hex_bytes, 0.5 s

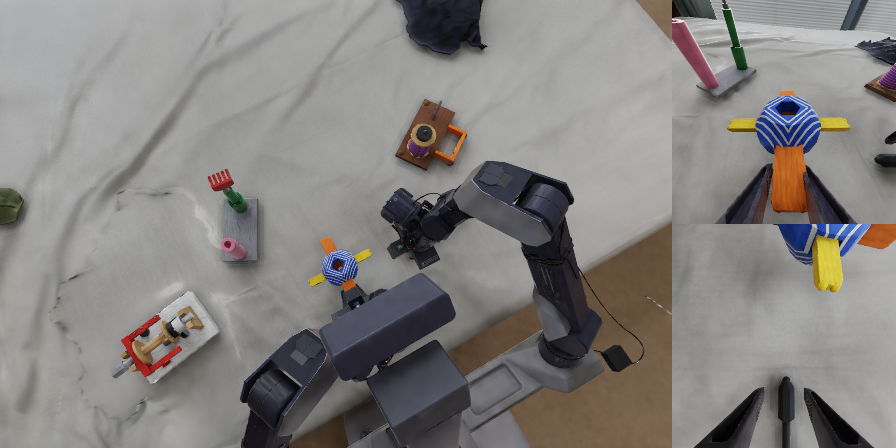R 167 1015 166, -9 99 -5, -46 1 89, 39. L 35 984 65, -24 76 60, 89 -9 46, 26. Camera 1070, 0 98 21, 100 0 0

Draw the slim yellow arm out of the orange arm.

B4081E6DA813AF688393B7986467678EC9009E8FFF
